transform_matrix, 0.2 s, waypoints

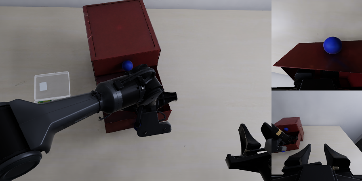R 177 -289 252, 92 7 -39, 8 -100 1, 41. L 285 -74 93, 20 -10 -97, -17 98 -14, 9. Camera 14 -19 722, 46 -3 -89, 3 -100 5
right matrix: 0.391 0.081 0.917 0.177 0.042 -0.997 0.071 -0.289 0.919 0.011 -0.394 0.252; gripper: 0.041
left matrix: -0.965 -0.169 0.200 0.285 -0.192 0.976 -0.102 -0.074 -0.178 -0.136 -0.975 0.093; gripper: 0.009

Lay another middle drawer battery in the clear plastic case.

right matrix: 0.391 0.079 0.917 0.177 0.040 -0.997 0.069 -0.288 0.919 0.010 -0.393 0.252; gripper: 0.042
left matrix: -0.952 -0.162 0.261 0.284 -0.213 0.960 -0.182 -0.072 -0.221 -0.228 -0.948 0.151; gripper: 0.000
